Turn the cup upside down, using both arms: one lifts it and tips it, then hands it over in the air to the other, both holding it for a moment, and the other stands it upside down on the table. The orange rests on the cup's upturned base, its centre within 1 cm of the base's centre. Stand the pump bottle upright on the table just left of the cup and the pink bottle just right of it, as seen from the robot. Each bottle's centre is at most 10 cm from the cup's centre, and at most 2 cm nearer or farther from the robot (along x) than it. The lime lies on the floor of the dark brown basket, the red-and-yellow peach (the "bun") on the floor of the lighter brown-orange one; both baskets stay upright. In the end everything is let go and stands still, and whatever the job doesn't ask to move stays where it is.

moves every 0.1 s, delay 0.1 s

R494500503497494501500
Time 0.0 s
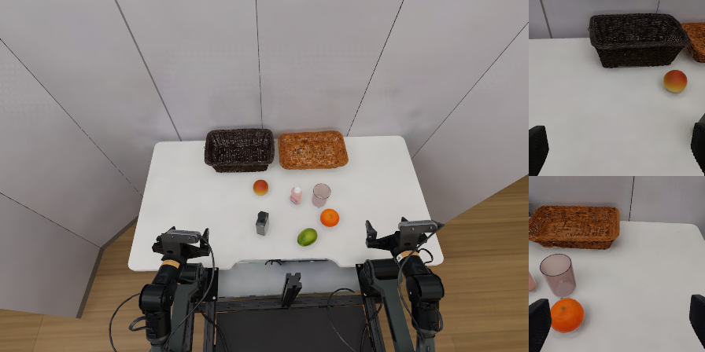C561 R584707320497546589599492508100 L438711315511548587599491492100

R488499507495489502500
R476498513489482502500
R469496518485478501500
R457494526482476499500
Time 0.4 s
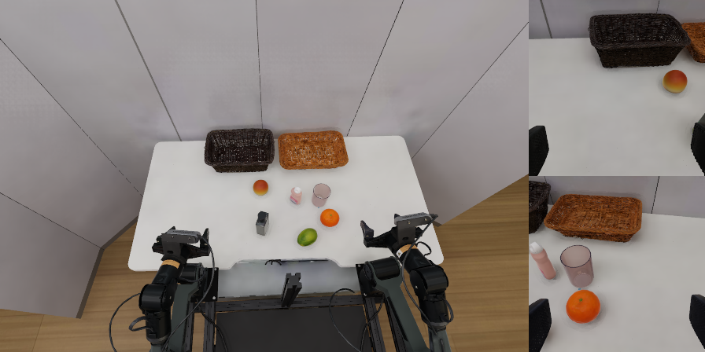C561 R577708323480556581596496527100 L438711315511548587599491492100

R449493531480476498500
R442492536482480496500
R436491538484483496500
R435492540488491496500
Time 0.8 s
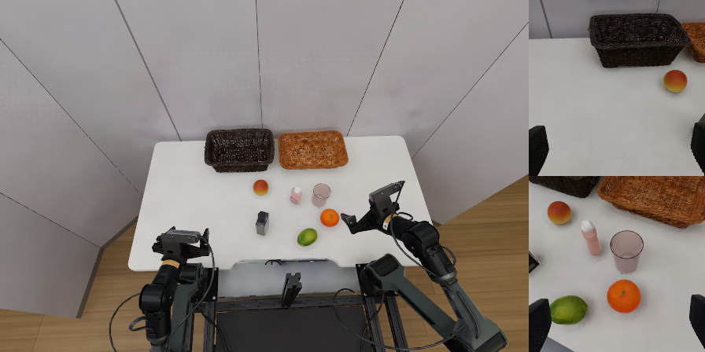C561 R559706332463574557585503552100 L438711315511548587599491492100

R438493542491496495500
R439503541492500495500
R440513540492502494500
R443526538492504493500
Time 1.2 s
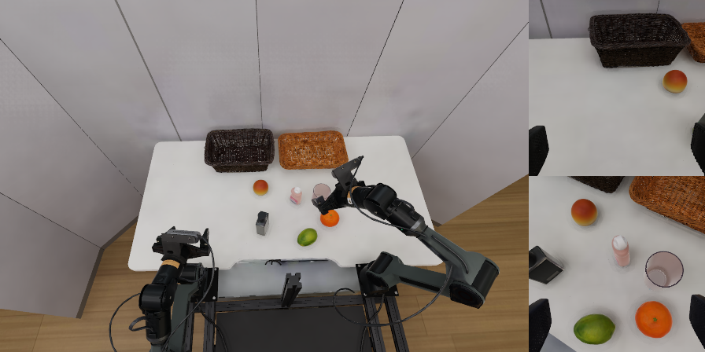C561 R540706344466582547584504555100 L438711315511548587599491492100

R445535536492505493500
R449540535493506493500
R451544534494507493500
R452546533496508494500
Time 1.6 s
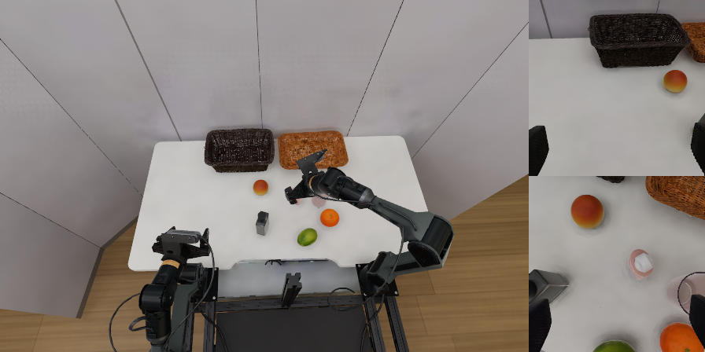C561 R519721356478590537587501549100 L438711315511548587599491492100

R452547532498508495500
R452547532499508497500
R452546533500508499500
R454544532502508500500
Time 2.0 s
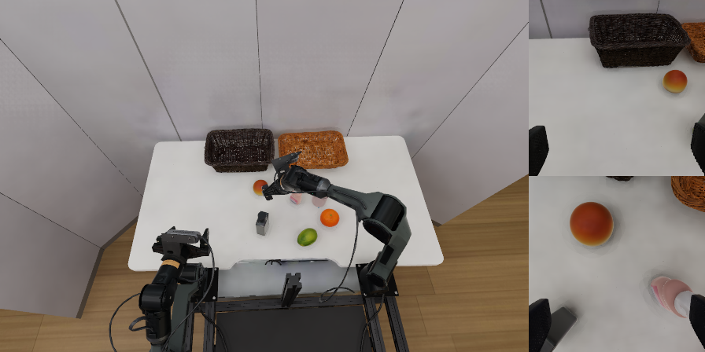C561 R503738366486593535591498541100 L438711315511548587599491492100

R456542530503508501500
R468530522503506501500
R479518516503504502500
R488508511502502501500
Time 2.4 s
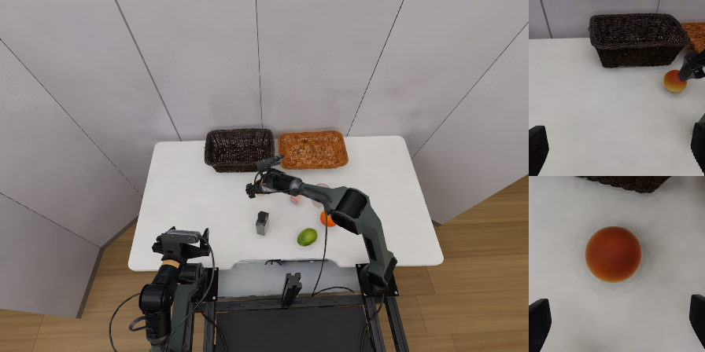C561 R491751373489592537594498533100 L438711315511548587599491492100

R491503508
R494501506
R497501504
R499501503
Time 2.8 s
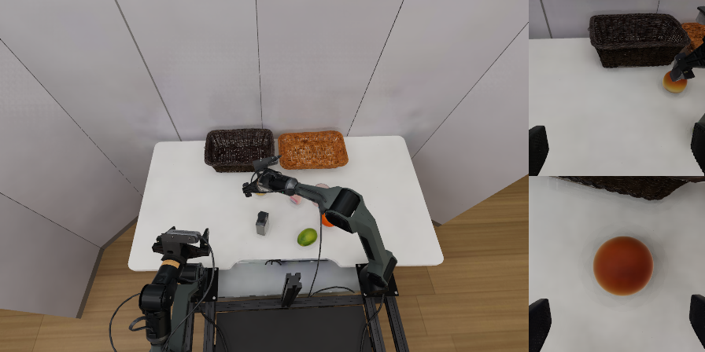C561 R489752374488592538594499533100 L438711315511548587599491492100

R500500503
R500499502
R500499502
R500499502
R500499502
R500499502
R500499502
R501499502
R501499502
R501499502
R501499502
R501499502
R501499502
R500499502
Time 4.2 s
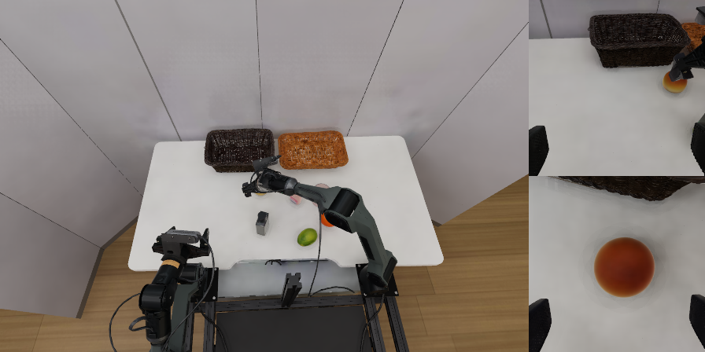C561 R489753375488592538594499533100 L438711315511548587599491492100

hold
hold
hold
hold
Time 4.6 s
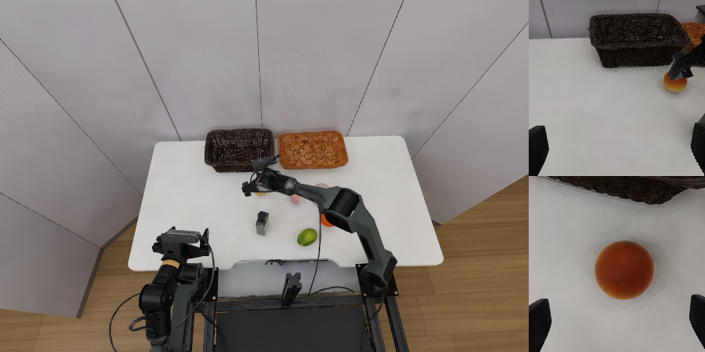C561 R489752375488591539594499533100 L438711315511548587599491492100

hold
hold
hold
R501509506
R501517511
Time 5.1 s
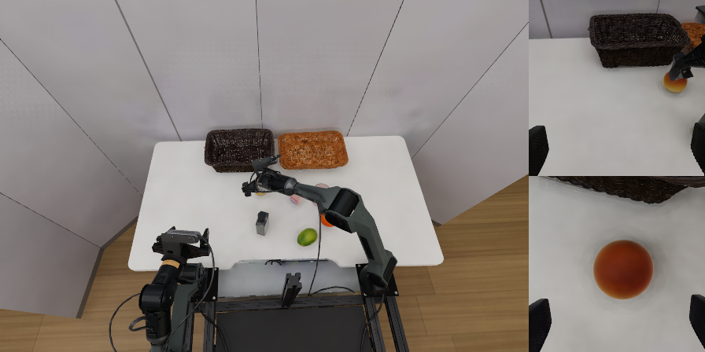C561 R489753375488592539594498533100 L438711315511548587599491492100

R499529518
R497536523
R496534522
R496529518
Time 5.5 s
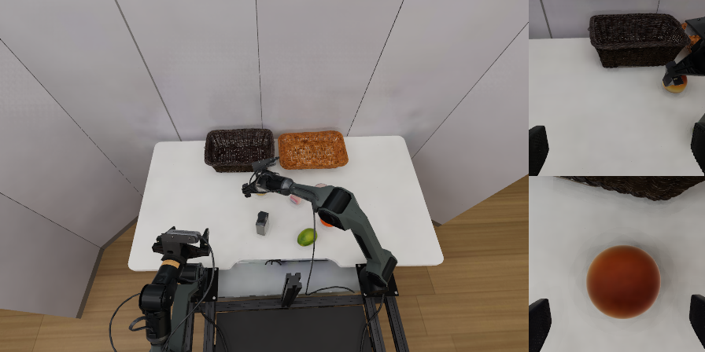C561 R488764380490592538595497533100 L438711315511548587599491492100

R497519514
R497513512
R498506509502500502460 L508501501498507500494
R499501507502501502460 L515501501497514500494
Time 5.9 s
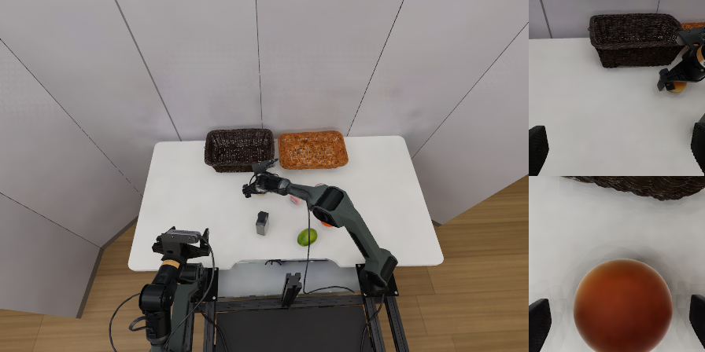C561 R487770382490592538594497533085 L439711315512548587599491491097

R500499506501501502460 L527502502493524501500
R500499504501501502460 L536502503489530502500
R500499504501500502460 L544501505486533504500
R500499504501500502460 L550498505485533505500
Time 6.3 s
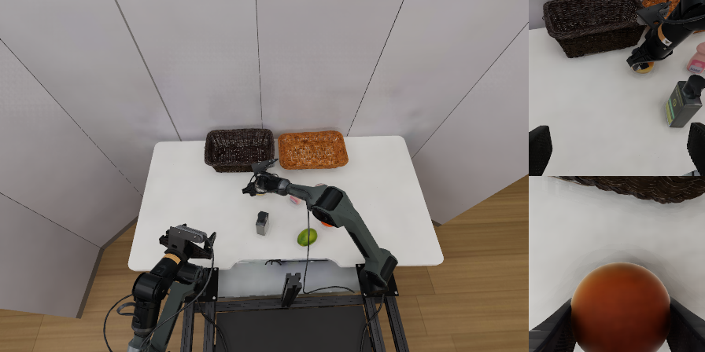C561 R487770383489592539595497533057 L446713315532557575594491467095

R501490504500500501460 L559499505484532507500
R502482503 L566500505483532508500
R503463503 L575504505483529510500
R503447503500499501490 L580508506484525511500
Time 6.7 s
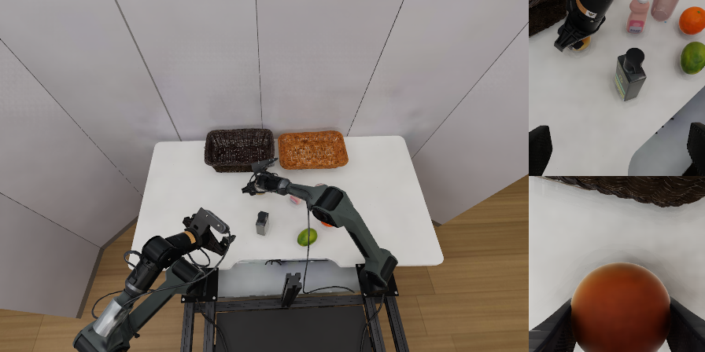C561 R487767383490592539595497532057 L466713316550577540573488432095

R510434509499498501490 L579519508486519512500
R518430515 L578527508488515512500
R532442524498498500490 L575537506489511512500
R543455532 L573543505490509511500
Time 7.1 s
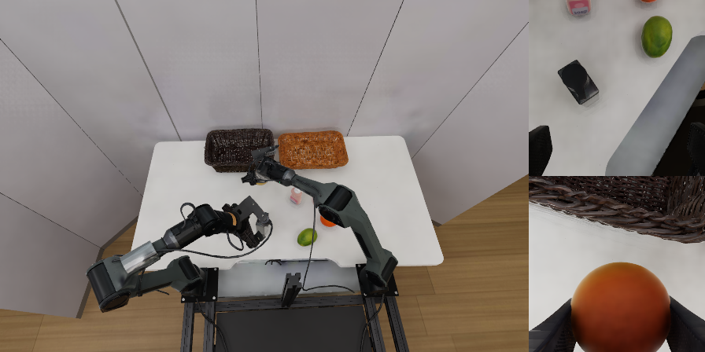C561 R490746387488592538594498534057 L490722320541590517560488421095

R554473540498498500490 L571548505491506509500
R560484546498497500490 L570549504493505507500
R563496549499496500490 L567547504495503504500
R563503550499496500490 L565546504496502502500
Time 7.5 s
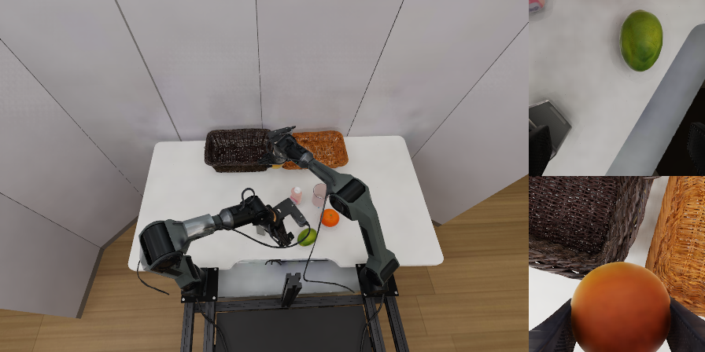C561 R509740402489593536593498536057 L511739322529595506555488418095

R560515549499496500490 L548533502497501500500
R557524548499496500490 L534521500
R548534541498497500490 L521510499
R539538535499497501490 L515506499
